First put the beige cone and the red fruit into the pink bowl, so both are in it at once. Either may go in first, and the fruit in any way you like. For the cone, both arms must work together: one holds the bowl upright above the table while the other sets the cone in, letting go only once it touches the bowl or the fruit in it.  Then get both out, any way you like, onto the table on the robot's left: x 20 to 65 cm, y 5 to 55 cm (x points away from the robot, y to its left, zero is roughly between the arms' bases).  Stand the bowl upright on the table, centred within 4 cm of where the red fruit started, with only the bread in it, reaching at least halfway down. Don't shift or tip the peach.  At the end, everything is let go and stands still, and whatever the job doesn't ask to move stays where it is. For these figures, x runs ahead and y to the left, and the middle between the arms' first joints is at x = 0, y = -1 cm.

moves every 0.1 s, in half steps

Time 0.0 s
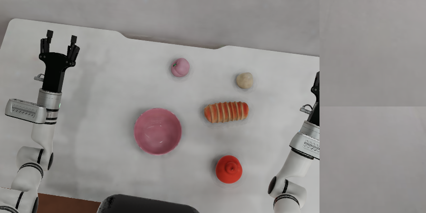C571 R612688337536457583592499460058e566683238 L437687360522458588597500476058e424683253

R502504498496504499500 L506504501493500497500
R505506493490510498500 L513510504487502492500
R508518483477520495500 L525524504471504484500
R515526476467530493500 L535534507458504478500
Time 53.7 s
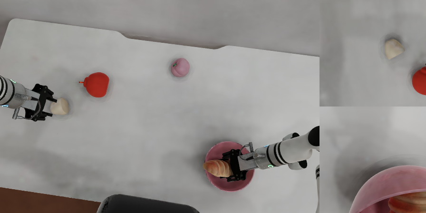C571 R547754285443582493513500401042e586672241 L428707317521597513525482595032e385643264

R500500500500500500517
R500500500500500500515
hold
hold
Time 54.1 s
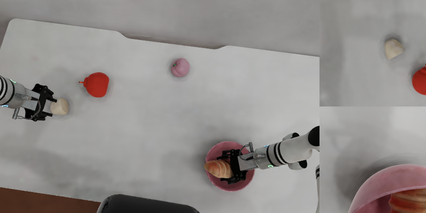C571 R547754285443582493513500401057e586672241 L428707317521597513525482595032e385643264

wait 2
R504496499
R506492501
R514480502
R519470503
R525456506
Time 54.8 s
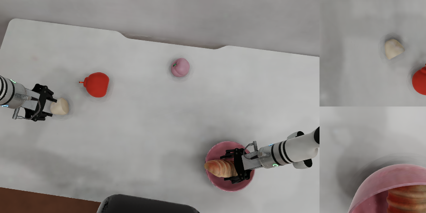C571 R549749285443582492513500401057e588671241 L428707317521597513525482595032e385643264

R531446506
R533432505
R533422505
R531422506
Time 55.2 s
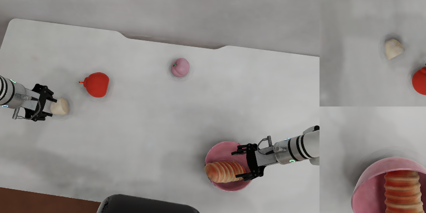C571 R555736286443582493512500401057e593666241 L428707317521597513525482595032e385643264

R529426506
R519448503
R512466502
R506484499
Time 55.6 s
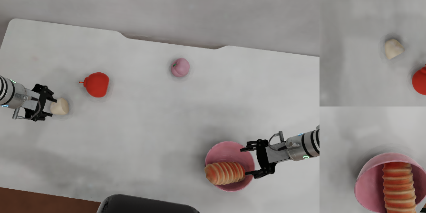C571 R558727286443582493513500401057e596662241 L428707317521597513525482595032e385643264

R502492502
hold
hold
hold
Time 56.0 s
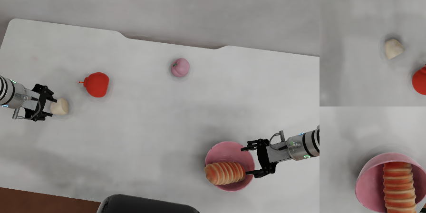C571 R559727287443582493513500401057e597662241 L428707317521597513525482595032e385643264

hold
hold
hold
hold
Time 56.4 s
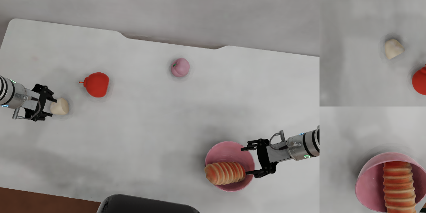C571 R559726287443582493513500401057e597662241 L428707317521597513525482595032e385643264

hold
hold
hold
hold
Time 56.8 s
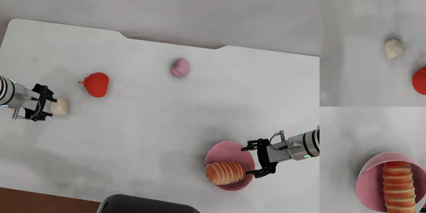C571 R559726287443582493513500401057e597662241 L428707317521597513525482595032e385643264

done
